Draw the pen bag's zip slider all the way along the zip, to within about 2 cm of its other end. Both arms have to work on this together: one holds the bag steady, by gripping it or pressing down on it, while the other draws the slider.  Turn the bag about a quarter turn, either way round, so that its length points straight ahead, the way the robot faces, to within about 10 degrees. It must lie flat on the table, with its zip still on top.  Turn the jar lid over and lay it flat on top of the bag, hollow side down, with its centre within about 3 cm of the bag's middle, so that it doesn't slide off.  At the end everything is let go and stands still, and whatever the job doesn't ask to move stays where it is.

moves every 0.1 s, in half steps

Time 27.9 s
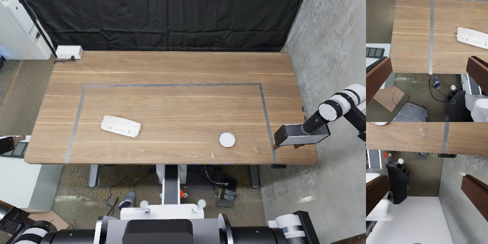C564 R602706322503600502600497506074e648627253 L353689324502583556600496502074e293685276

R490504503501496502500 L505508506498504501495
R479508508504494503500 L508514512497510504495
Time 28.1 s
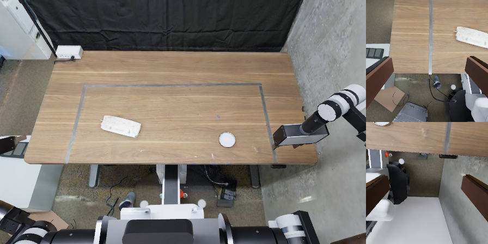C564 R601706322503600502600497507074e648627253 L354689325503583556600496501072e293685276

R460516513508488507495 L517528521496520506492
R442524517510484511495e515516531 L524542531495526507492
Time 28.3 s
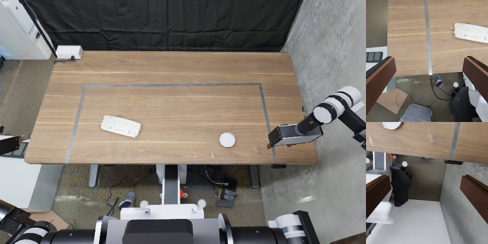C564 R597708324500600505599500511072e648627254 L356692327505584554600499493067e293687277

R423532524511478513492e516520546 L531558540490534512492
R406538531512472516493 L540570549489542514492e513540545
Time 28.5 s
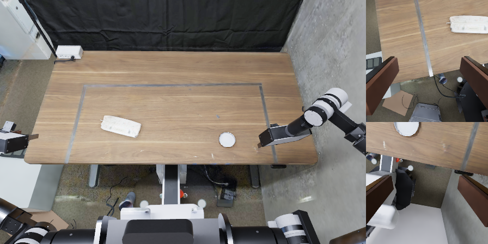C564 R586713328492599511597506522066e650630261 L361700333509586550597504475060e294691282

R393544532516468519493 L546580558488550517492e518548556
R383550535519464520494 L551590562486556518492
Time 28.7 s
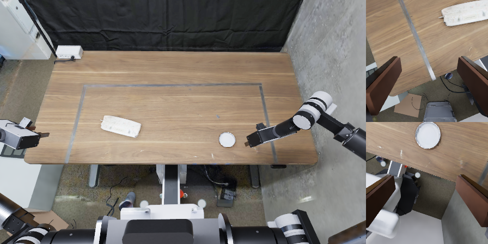C564 R573717332482597516593511535062e649631267 L366709340513589544589509455054e296696288

R381552534518464518494 L551592564486554518492
R381552534516466519495 L551590564486554518492
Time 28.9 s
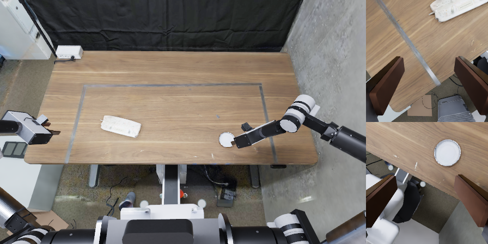C564 R563722335475595520588514545059e648633272 L371716345515591538580512441050e299699292

R382550536517464521494 L551590562486556518492
R382552536519464520495 L551590562485556519492
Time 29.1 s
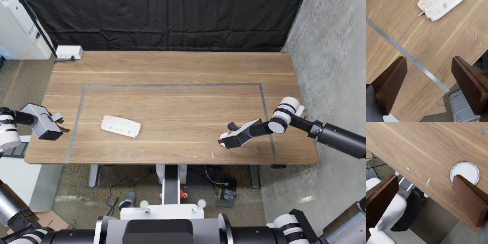C564 R545728341461589523577518562055e644637284 L378728354516595528559514420043e305703301

R381554534518466518494 L551590564485554519492
R380552532516466519495 L553590563486554518492
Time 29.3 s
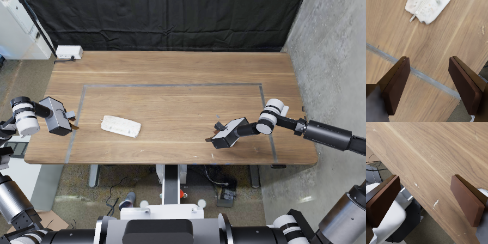C564 R532734345451584523566518573051e640641295 L384738362514597519539513409037e312706308

R381552534516468519495 L553588563486556518492
R381554534519472520500 L551588564486556518492
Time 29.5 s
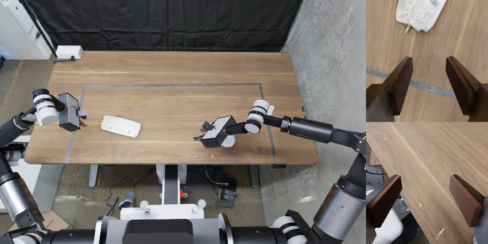C564 R518739349442578523556517581048e635648305 L389748369510599512517510402031e320708315

R381554534519476520500 L548582557487550515492
R381554534516478519500 L543574550489544514492
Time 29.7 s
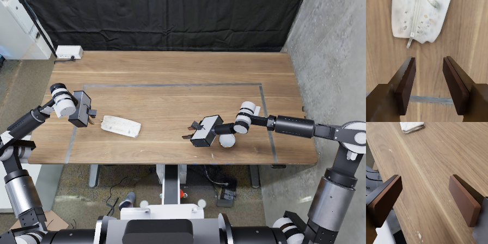C564 R508743352436573523549516586048e629653312 L393755374508599507502507400027e326710320

R379552535518482518495 L534558541491536513492
R380554532518486518495 L527546533494528510492
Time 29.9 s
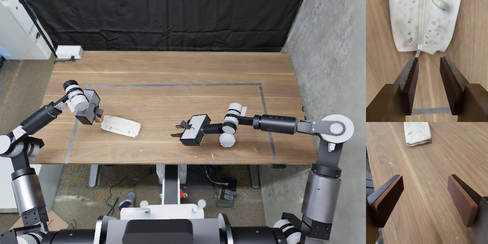C564 R491749358427564524540512591045e618662322 L398762380502600502484503401020e335711325

R380556532516488519494 L520532523496520506495
R378554533516488519495 L512520514495512504500
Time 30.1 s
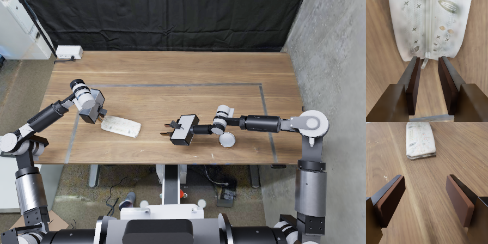C564 R478755362421556525535509593041e609671329 L400765382500600501478501403017e339712327

R388550530517488516500 L505510506498506501500
R400546527515490517500
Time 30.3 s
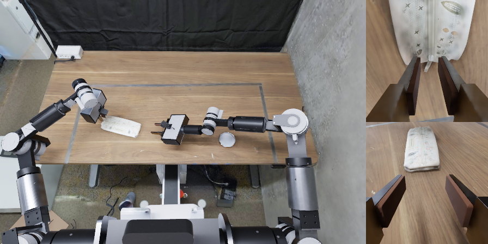C564 R466760366417549525531504595041e601682334 L400766382500600500476500403017e340712327

R417538521512494514500
R435530517508496512500
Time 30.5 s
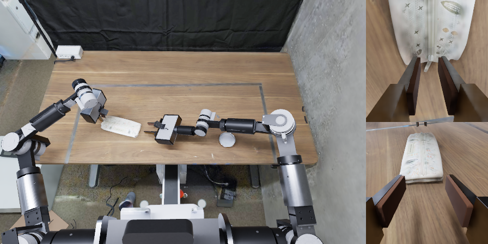C564 R457763368414544525529502596041e597693336 L400766382500600500476500403017e340712327

R456520510505494506500e490588516
R472514507502496504500
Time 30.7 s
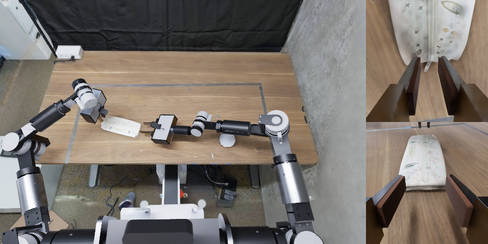C564 R453765369412542524527500596041e596701338 L400766382500600500476500403017e340712327

R487506504
hold
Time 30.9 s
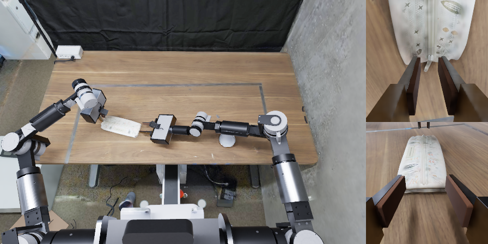C564 R452766370412541524527501596041e596704338 L400766382500600500476500403017e340712327

hold
hold
R498506501e493496499 L497502499
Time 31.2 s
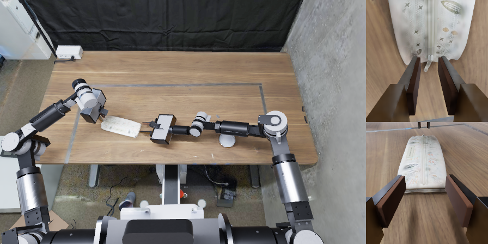C564 R452766370412541524526501596041e595704338 L400766382500600500476500403017e340712327

R496510500e491502500 L496506500
R491520500 L496512500
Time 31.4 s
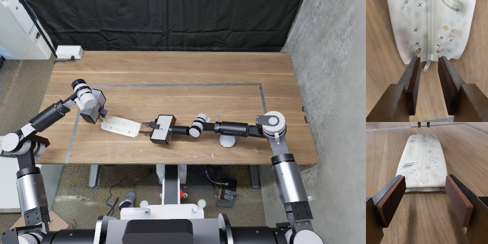C564 R452767370412541524526500596041e595704338 L400767382500600500476500403017e340712327

R487524502 L493514499
R486524503 L493516499
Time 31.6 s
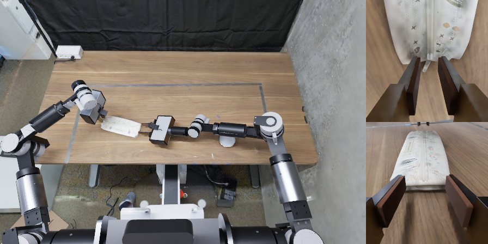C564 R450770370412541524527500596041e593708338 L399769382500600500476500403017e339714327

R486524503 L496518500
R487516502 L498514501
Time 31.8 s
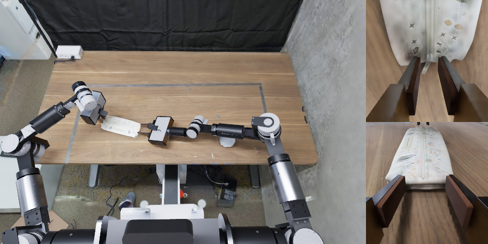C564 R449772370412541524527501596041e592711338 L398771382500600500476500403017e338715327

R489508501 L500510500
R494504501 L500508500
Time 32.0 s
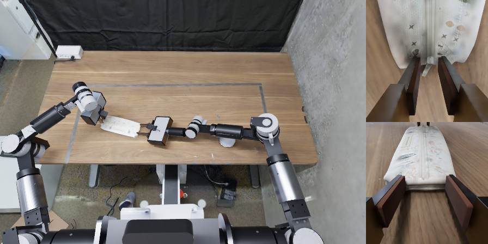C564 R448773371412541524527501596041e591712338 L398772382500600500476500403017e338715327

L500506500
hold
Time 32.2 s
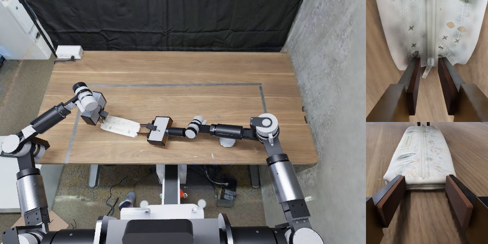C564 R447773371412541524527501596041e591712338 L399772382500600500476500403017e338715327

hold
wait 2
L499500498498500501495
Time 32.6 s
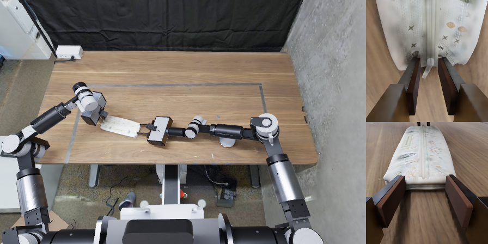C564 R447773371412541524527501596041e591712338 L398772382500600500476500403016e338715327

L499500498500498500495
L500500500500500500494
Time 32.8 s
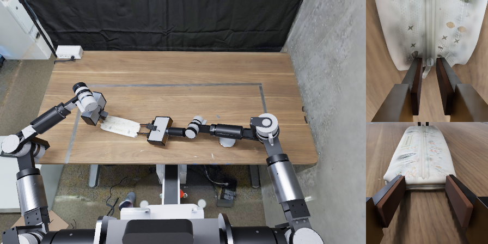C564 R447773371412541524527501596041e591712338 L398772382500600500477500403011e338715327

L500500500498500501494
L502500499500500500495
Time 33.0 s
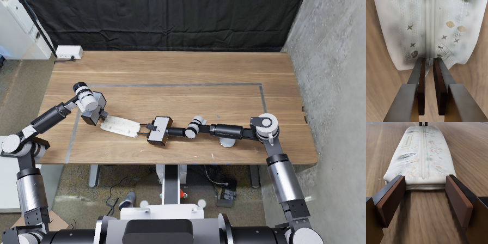C564 R447773371412541524527501596041e591712338 L398772382500600500476500403007e339715327

L499500498500500500495
L500500500500498500495
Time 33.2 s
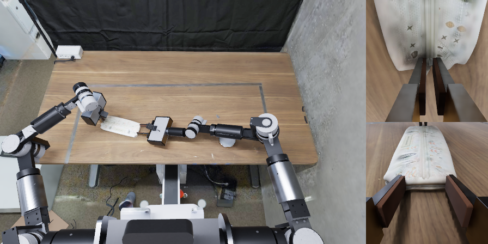C564 R447773371412541524527501596041e591712338 L398772382500600500477500403006e338715327

L500500500500500500495
L500500500500500500495
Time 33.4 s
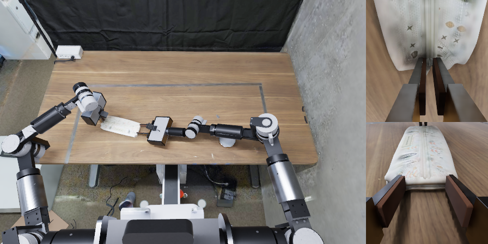C564 R447773371412541524527501596041e591712338 L398772382500600500477500403006e338715327

L500500500500500500506
L504500498500500500508
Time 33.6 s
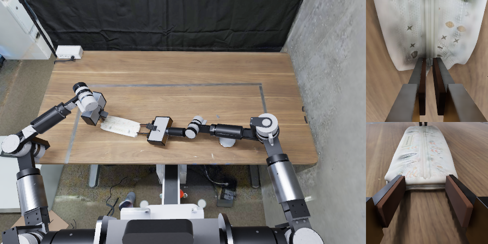C564 R447773371412541524527501596041e591712338 L398772382500600500477500403006e338715327

L510500497
L522500496
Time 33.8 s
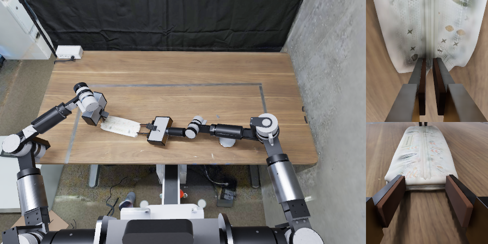C564 R447773371412541524527501596041e591712338 L400772382500600500477500403006e339715327

L530500494
L538500490
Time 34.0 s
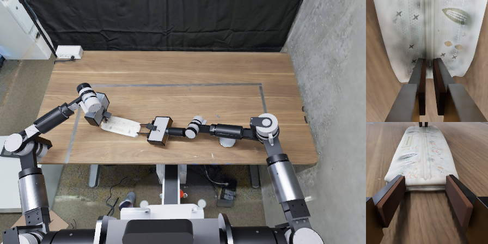C564 R447773370412541524526501596041e591712338 L404772381500600500477500403006e341715328

L542500490
L544502490
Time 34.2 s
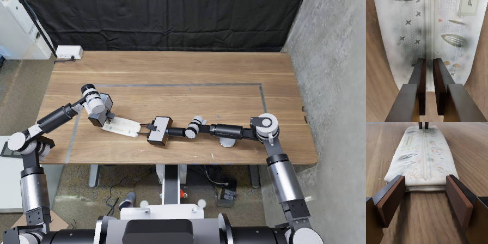C564 R447773370412541524526501596041e591712338 L408772380500600500477500403006e344715329

L544502490
L544500490
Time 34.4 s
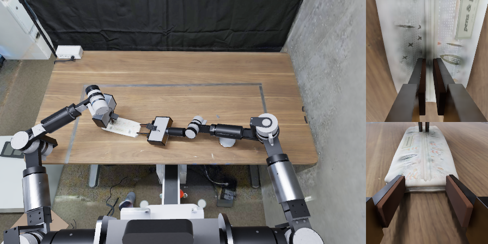C564 R447773370412541524526501596041e591712338 L413772379500600500477500403006e347715330

L546500489
L547502488
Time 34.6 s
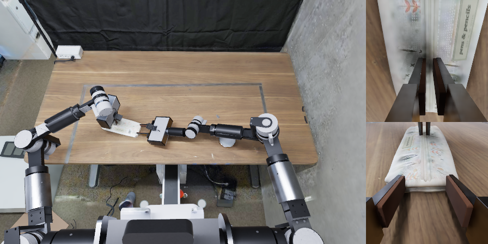C564 R447773370412541524526500596041e591712338 L418772378500600500477500403006e350714331

L546502489
L544500490
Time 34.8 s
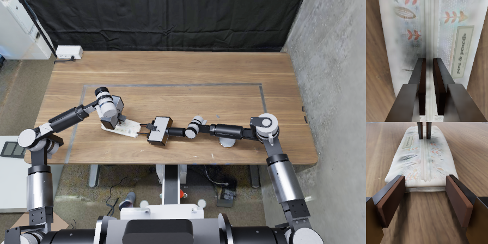C564 R447773370412541524526500596041e591712338 L421772377500600500477500403006e353714332

L546500489
L545502487
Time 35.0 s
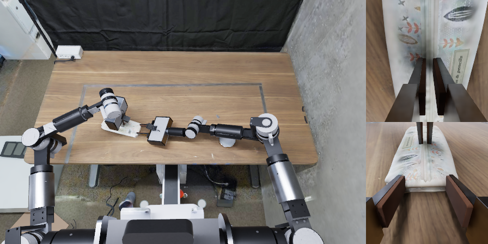C564 R447773370412541524526500596041e591712338 L427772376500600500477500403006e357714333

L545502487
L546502489
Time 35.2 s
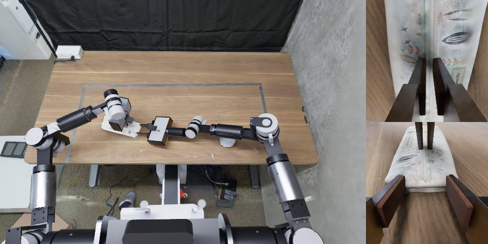C564 R447773370412541524526500596041e591712338 L431772375500600500477500403006e360714334

L546502489
L541502489
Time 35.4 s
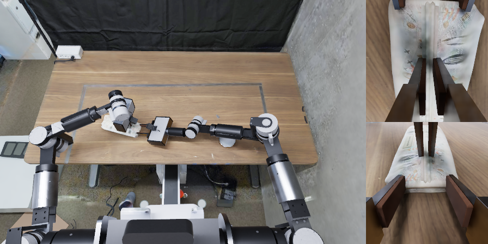C564 R447773370412541524526500596041e591712338 L436772374500600500477500403006e364713334

L537502489
L530500489
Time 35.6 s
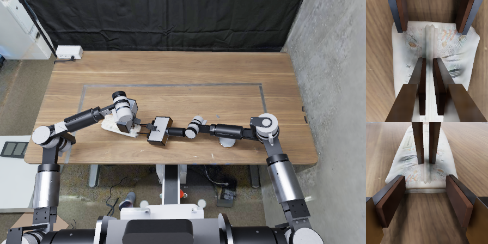C564 R447773370412541524526500596041e591712338 L440772373500600500477500403006e367713335

L525500492
L515502495
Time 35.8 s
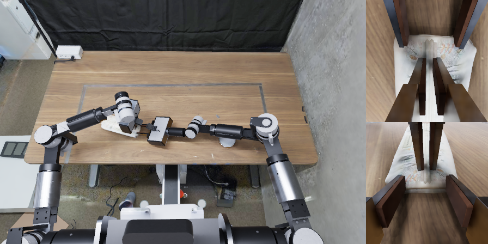C564 R447773370412541524526500596041e591712338 L442772372500600500477500403006e369713335

L507502496
L504500498
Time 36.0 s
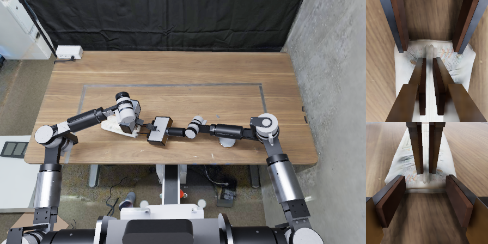C564 R447773370412541524526500596041e591712338 L443772372500600500477500403006e369713335

hold
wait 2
R505496497 L500500500500500500506
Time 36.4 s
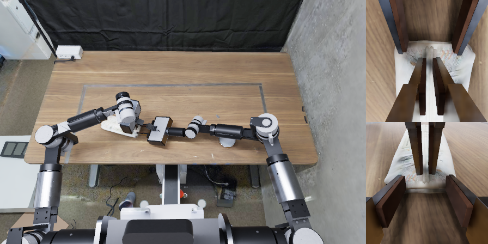C564 R448773370412541524526501596041e591712338 L443773372500600500477500403006e369713335

R512492497
R527484496 L500500500
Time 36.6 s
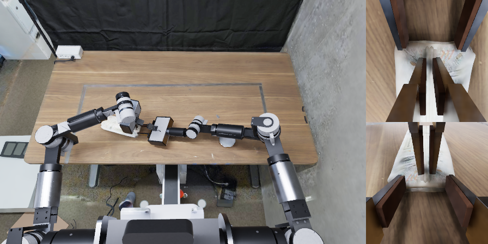C564 R449772370412541524526501596041e593710338 L443773372500600500477500403006e369713335

R539476492 L500500500
R561474492496502491500 L501500493500508500500
